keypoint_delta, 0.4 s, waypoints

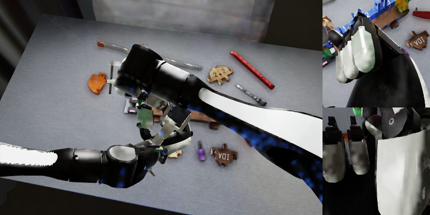R -5 596 280, 37 85 -37, 56 -52 -64, 14, tips 39 93 67, 42 56 74, 24 77 -1, 40 74 -13, 55 71 -26. L -6 599 281, -27 23 93, 69 73 2, 35, tips 20 -101 84, 22 -43 89, 15 -74 14, 32 -73 3, 49 -72 -7. Camera 750, 0 92 40, 100 0 0

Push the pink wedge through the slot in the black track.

R500500500508493491492507509t500500500i500500500r500500500 L500500500476475499524525501t501507498i501494498r500500500
